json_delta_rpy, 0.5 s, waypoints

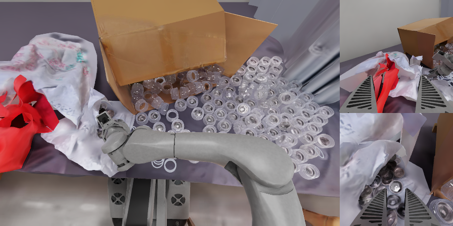R 521 129 52, 52 42 -75, 62 -78 0, 47. L 270 339 349, 93 2 -37, -9 -96 -28, 118. Camera 264 -147 690, 45 1 -89, 2 -100 -1

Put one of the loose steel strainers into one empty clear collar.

{"right": {"position": {"x": 25.6, "y": 18.3, "z": -25.4}, "rotation": {"roll": -1.0, "pitch": 1.2, "yaw": -0.3}, "grip": 0.40}}
